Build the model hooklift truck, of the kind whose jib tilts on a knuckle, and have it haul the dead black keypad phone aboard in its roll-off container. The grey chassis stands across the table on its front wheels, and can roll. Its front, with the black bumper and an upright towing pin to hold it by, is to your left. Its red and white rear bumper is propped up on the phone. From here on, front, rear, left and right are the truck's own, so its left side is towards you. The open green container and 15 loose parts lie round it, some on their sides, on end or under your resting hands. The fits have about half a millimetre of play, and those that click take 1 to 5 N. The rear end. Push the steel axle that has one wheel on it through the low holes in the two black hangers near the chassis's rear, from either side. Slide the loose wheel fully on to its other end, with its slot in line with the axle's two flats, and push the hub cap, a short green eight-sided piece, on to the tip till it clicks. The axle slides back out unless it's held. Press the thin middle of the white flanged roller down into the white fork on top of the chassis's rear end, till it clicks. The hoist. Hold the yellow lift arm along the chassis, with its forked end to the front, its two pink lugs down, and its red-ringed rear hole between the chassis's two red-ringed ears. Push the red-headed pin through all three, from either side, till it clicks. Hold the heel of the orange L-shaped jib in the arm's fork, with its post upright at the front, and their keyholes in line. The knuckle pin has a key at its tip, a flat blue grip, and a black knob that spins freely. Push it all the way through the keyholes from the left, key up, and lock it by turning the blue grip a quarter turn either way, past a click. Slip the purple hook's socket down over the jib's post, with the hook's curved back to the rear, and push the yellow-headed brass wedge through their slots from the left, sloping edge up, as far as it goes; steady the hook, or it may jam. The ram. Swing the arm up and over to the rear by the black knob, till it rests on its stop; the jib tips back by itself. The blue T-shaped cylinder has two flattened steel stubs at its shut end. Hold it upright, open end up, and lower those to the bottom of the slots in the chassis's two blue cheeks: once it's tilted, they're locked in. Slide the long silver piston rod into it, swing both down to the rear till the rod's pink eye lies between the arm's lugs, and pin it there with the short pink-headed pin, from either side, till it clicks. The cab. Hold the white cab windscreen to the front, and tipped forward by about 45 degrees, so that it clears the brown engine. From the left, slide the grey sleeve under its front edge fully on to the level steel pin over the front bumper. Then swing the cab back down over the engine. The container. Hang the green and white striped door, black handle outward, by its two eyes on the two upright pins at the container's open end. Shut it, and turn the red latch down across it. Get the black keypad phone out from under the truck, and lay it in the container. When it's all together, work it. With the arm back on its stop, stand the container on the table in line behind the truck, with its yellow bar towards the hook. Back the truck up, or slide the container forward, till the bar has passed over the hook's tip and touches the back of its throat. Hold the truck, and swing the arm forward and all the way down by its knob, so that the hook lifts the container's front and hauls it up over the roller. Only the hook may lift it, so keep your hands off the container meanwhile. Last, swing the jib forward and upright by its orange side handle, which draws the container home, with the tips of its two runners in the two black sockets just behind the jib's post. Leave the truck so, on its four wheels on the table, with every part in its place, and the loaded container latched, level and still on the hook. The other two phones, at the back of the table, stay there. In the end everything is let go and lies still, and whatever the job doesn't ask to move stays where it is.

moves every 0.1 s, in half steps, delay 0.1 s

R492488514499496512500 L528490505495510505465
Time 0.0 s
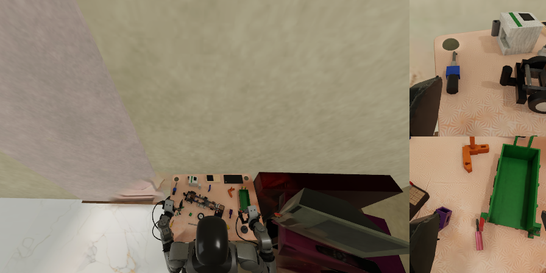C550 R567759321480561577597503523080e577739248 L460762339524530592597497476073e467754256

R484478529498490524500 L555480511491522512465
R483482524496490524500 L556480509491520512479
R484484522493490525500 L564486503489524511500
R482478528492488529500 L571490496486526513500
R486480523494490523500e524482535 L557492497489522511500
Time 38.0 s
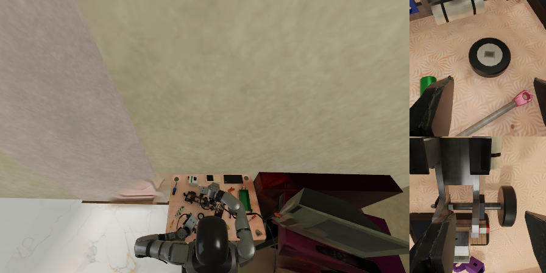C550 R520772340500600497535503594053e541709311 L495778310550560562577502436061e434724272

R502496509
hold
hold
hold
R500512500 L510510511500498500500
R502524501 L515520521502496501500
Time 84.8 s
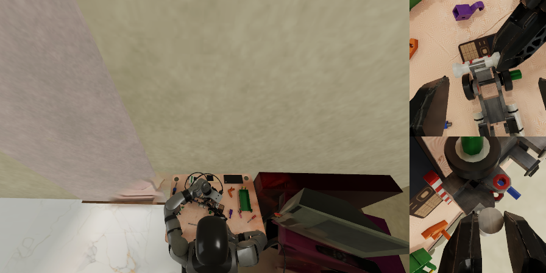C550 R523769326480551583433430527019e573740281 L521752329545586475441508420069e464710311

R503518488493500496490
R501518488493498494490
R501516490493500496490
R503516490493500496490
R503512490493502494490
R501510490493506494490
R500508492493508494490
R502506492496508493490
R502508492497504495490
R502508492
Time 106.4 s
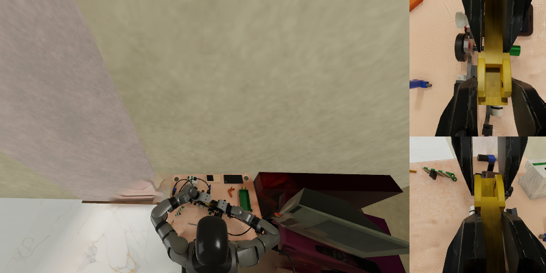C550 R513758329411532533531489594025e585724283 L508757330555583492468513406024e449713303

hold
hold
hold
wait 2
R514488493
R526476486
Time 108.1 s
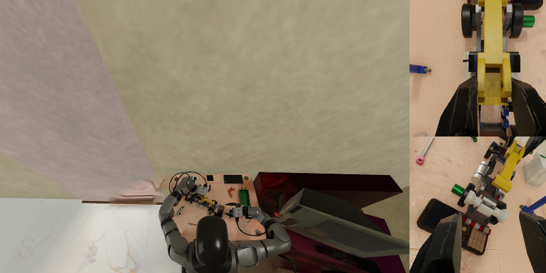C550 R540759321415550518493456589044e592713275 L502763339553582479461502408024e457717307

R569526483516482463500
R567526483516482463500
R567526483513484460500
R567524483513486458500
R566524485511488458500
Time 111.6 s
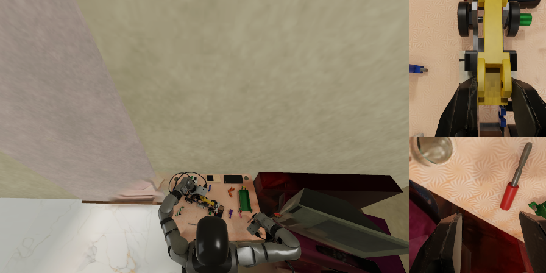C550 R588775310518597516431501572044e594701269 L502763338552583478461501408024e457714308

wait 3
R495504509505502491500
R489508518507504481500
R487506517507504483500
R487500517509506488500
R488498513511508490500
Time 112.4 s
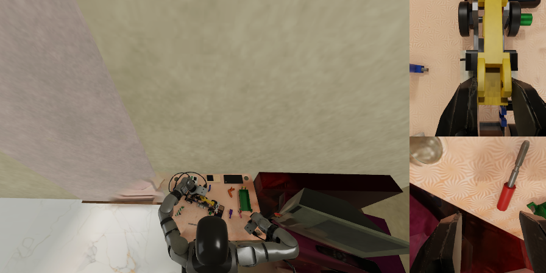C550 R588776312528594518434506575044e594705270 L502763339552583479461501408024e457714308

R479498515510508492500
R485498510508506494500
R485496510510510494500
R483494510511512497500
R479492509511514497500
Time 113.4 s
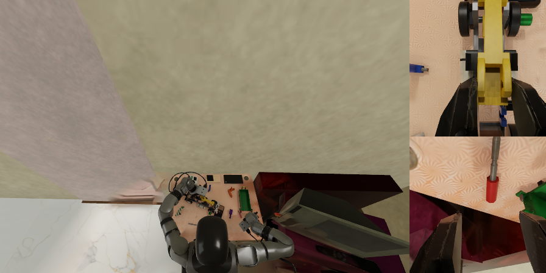C550 R584775314538590522445502584044e593712271 L502763339552583479461501408024e457714308

R489500503
R493500502
R496500501
hold
hold
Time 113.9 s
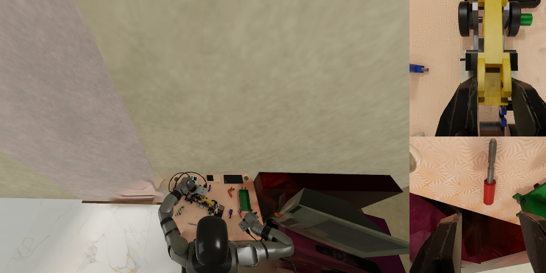C550 R583775314537590523444501583044e593712272 L502763339552583479461501408024e457714308

hold
hold
R506516508500500500482
R511528511500498500482
R518534511498498499490
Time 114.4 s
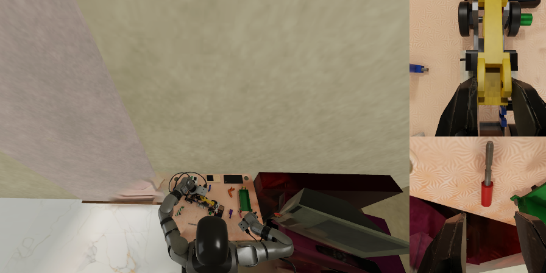C550 R583777315536590523444501583028e593713272 L502763339552583479461501408024e457714308

R516528509
R513522506
R512518503
R510516503
R510516503
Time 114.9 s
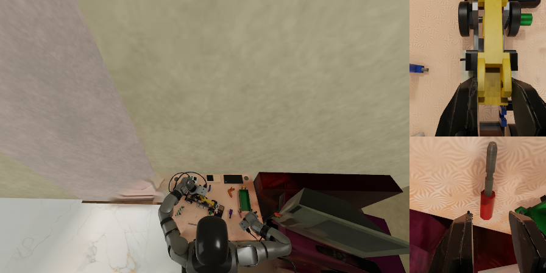C550 R585782317536590523443501582028e592716273 L502763339552583479461501408024e457714308

R509516505
R509516505
R508512502
R508506502
R506502502
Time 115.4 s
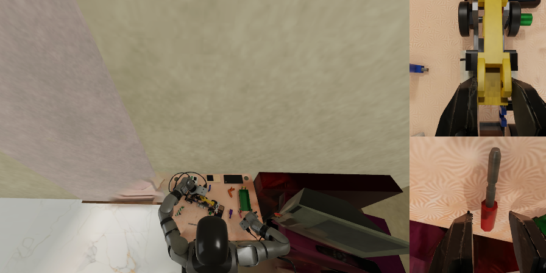C550 R587785317536590523444501583028e592718273 L502763339552583479461501408024e457714308

hold
hold
hold
hold
hold
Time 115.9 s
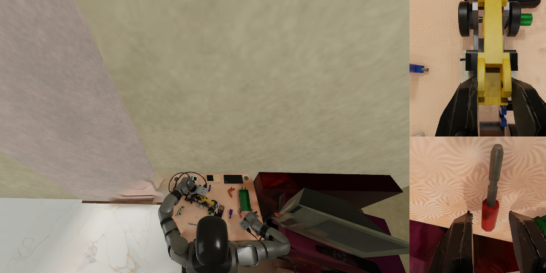C550 R587785317536590523443502582028e592718273 L502763339552583479461501408024e457714308

hold
hold
R500500500500500500473
R500500500500500500473
R500500500500500500486
R500500500500500500490
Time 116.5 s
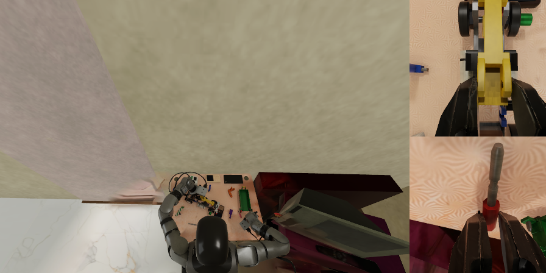C550 R587785317536590523443502582011e592717273 L502763339552583479461501408024e457714308

R500500500500500500490
R500500500500500500490
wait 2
R498468501
R493438502
R473412516500496508490
R452406531500492515490
R433410542499488518490
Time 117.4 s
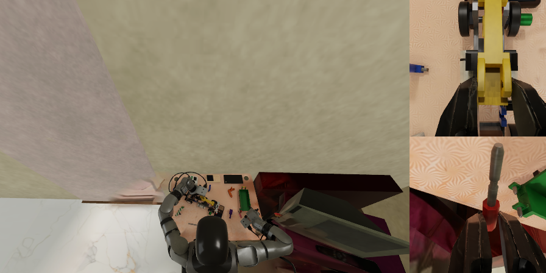C550 R584772321534591525442500581011e593711274 L502763339552583479461501408024e457714308

R423418546499484518490
R428436543498484516490
R432452538498484516490
R441462536499488512490
R442466538499486510490
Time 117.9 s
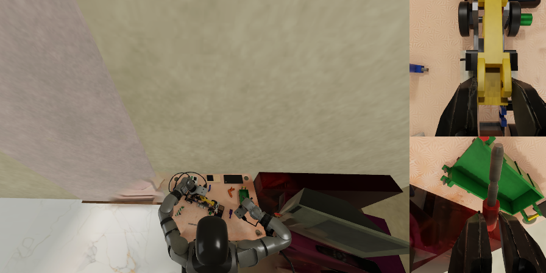C550 R569758331520594528432492573011e590708282 L502763339552583479461501408024e457714308

R439472542499484510490
R439474542500484508490e474492549
R438484539500484506490e470490550
R436496537499482504490
R434506536498482506490
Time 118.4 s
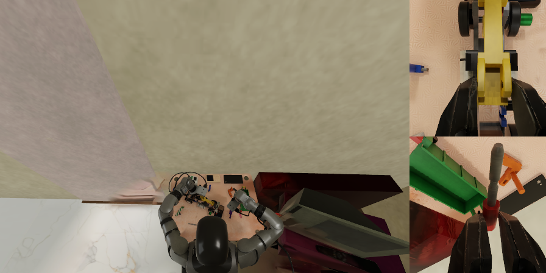C550 R552753341509595531422488561011e583709294 L502763339552583479461501408024e457714308

R437510541501480502490
R437514543506480502490
R439518544508480500490e456500540
R443526541509480498490e455500536
R446538537507480496490
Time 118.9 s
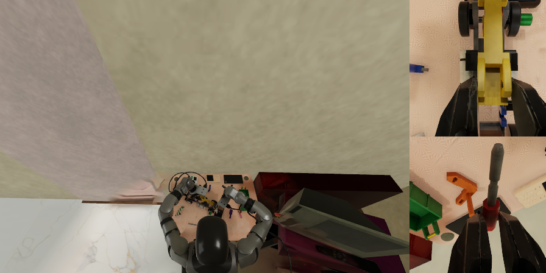C550 R537759348502594533413485547011e574712302 L502763339552583479461501408024e457714308

R451544535507482496490
R474522528507490496490
R484520521507494496490
R483522516507496498490
R477526515506494500490
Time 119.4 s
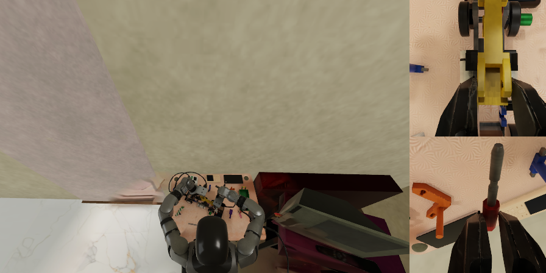C550 R530767351501593536409486540011e567715305 L502763339552583479461501408024e457714308

R489516511
R490510508
R487510503
R485510500
R489508503
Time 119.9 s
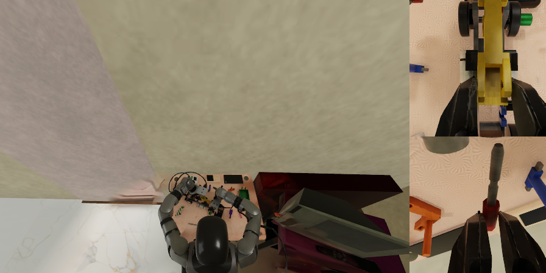C550 R528772351502593536409486539011e565717306 L502763339552583479461501408024e457714308

R489506503
R487506503
R487506503
R491502504
R495496505
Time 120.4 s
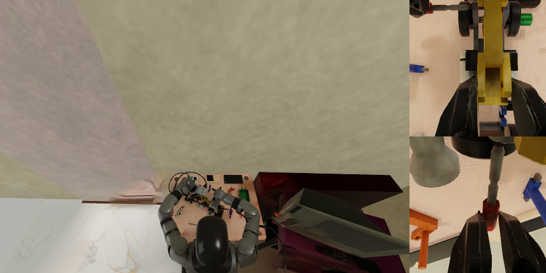C550 R527774350502593536409486539011e563719306 L502763339552583479461501408024e457714308

R497494505
R497494505
R495494505
R497492505
R497494505
R495494503
R497494503
R497496503
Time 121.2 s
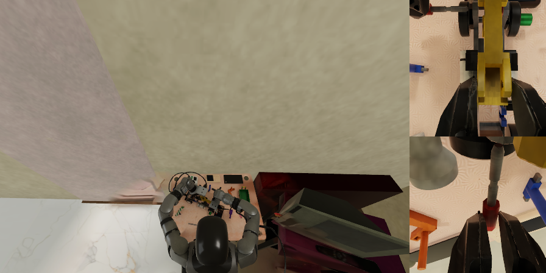C550 R526774351502593537409486539011e563719306 L502763339552583479461501408024e457714308

R498498501
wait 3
R497498497 L500504500499498502490
R495498497502500501490 L500508500500498506490
R495498497 L501508498
L501506496
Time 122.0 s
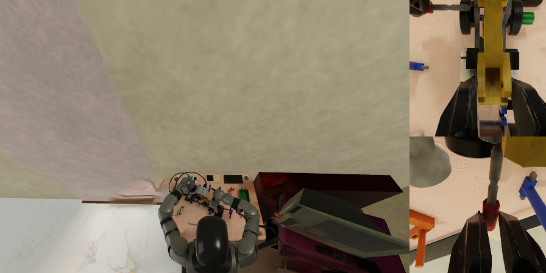C550 R526773351501592538409485539011e563719306 L502764339551584479462500407024e457714308

R499502496 L501504498
R501502496
R501502496
R501504498
R502504499
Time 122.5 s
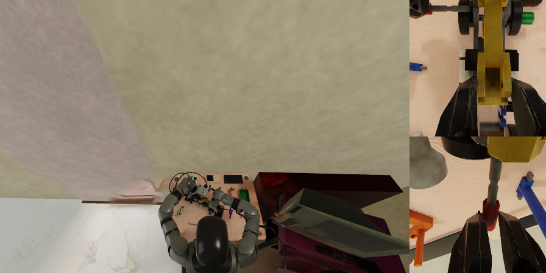C550 R525773351501592538409485538011e563719306 L502764338550584479462500408024e457714308

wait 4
L500502500
L501504498
L501506498
L498508499
L498508499
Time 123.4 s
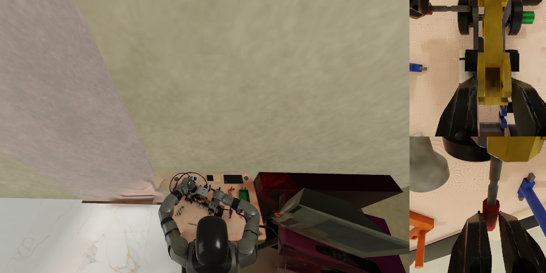C550 R525773350501592538409485539011e563719306 L502765338550584479461500408024e457714308

L501508498
L498510499
L498512499
L498508499
L499506498
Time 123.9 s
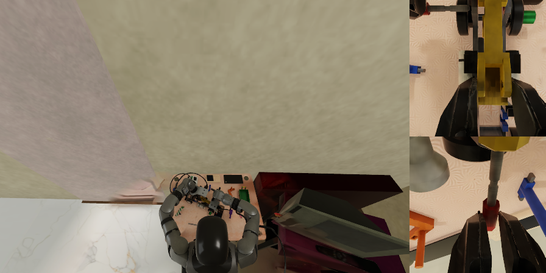C550 R525773351501592538409485539011e563719306 L502766338550584479461500408024e458715308

L499504498
L499504498
L496504499
hold
hold
hold
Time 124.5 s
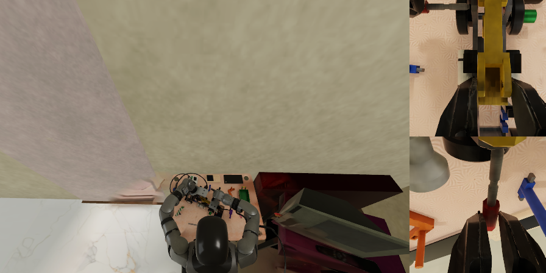C550 R525773350501592538409485539011e563719306 L502766338550584479461500408024e458715308

hold
L498506499
L498512499
L498514499
L500514500498500499490
L500510500
L500506500
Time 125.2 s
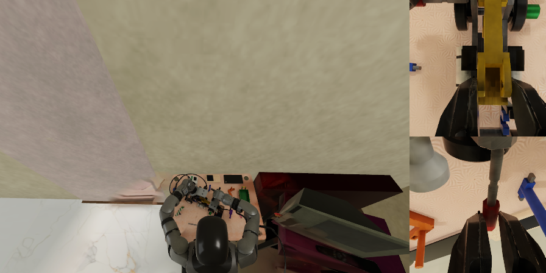C550 R525773350501592538409485539011e563719306 L502769338551584479462500408024e458717308

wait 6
R502500501
hold
hold
hold
hold
R499502498
R499502496
R497502495498498499490
R497500495
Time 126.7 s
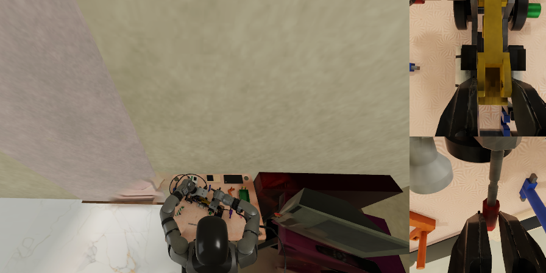C550 R526773350501593538409485539011e564719305 L502769338551584479462500408024e459717308

R496500493
R494500490
R493500488
R493500486
R495500488
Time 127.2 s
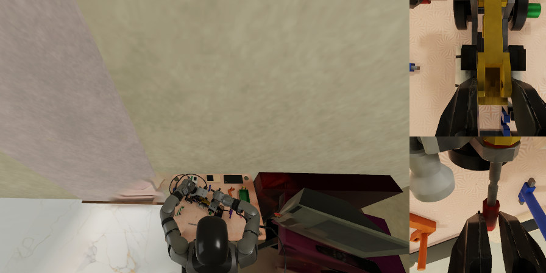C550 R525773349501593538409485538011e564720305 L502769338551584479462500408024e459717308

R496500493
hold
hold
hold
R497500495
R496500491
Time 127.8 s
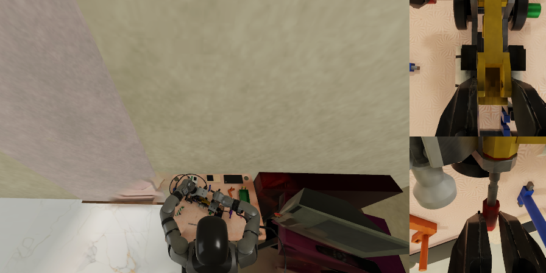C550 R525773348501593537409486538011e564720305 L502769338551584479462500408024e459717308

R495498488 L500498500501500502490
R495498488502500501490
R493500488 L498498506501496502490
R492502485500498500490 L499496510502496501490
R490504483496496501490 L499496512504494499490
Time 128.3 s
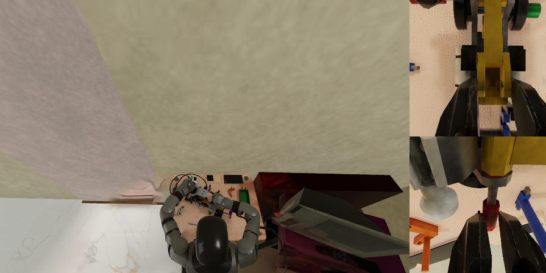C550 R523773345501592538409485538011e564721305 L502769338550584479462499408024e459717308

R486506482496496501490 L501494513504494499490
R486506482 L502494509504496499490
R487504480 L499494512504494499490
R487504478 L499494512504496499490
R485504477496496501490 L499494512504496499490
